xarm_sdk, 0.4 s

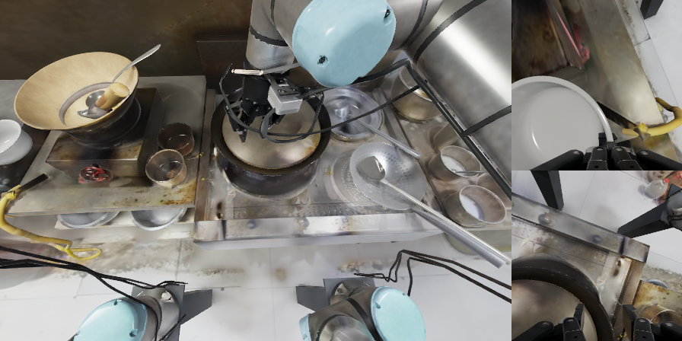R 379 -3 381, -6 16 -99, -33 93 17, 45. L 420 793 249, 16 -6 -99, -92 35 -17, 3. Camera 80 4 753, 48 -3 -88, -4 -100 1
right.set_servo_cartesian([379.2, -3.2, 380.9, 170.1, -0.4, -160.3])
right.set_gripper_position(441)
left.set_servo_cartesian([419.8, 792.5, 248.9, -170.1, -0.1, -111.0])
left.set_gripper_position(31)

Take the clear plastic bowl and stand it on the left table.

right.set_servo_cartesian([379.2, -3.2, 380.7, 170.2, -0.4, -160.3])
left.set_servo_cartesian([493.9, 793.8, 145.1, -170.1, -0.1, -110.0])
left.set_gripper_position(0)
